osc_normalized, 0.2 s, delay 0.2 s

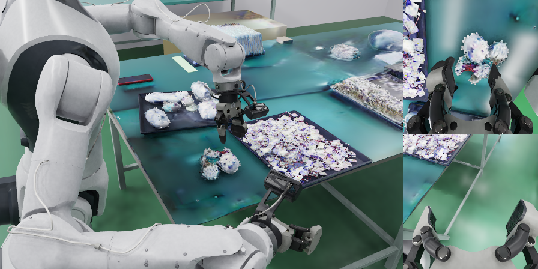R 383 -495 124, 85 39 -34, 42 -91 0, 121. L 425 -123 118, -2 -28 -96, -96 -26 9, 52. Camera -28 -928 690, 35 78 -52, 91 -40 0

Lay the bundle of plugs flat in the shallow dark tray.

[0.000, 0.000, 0.000, 0.000, 0.000, 0.000, -1.00, 0.002, -0.027, -0.001, 0.012, -0.027, 0.056, -0.06]
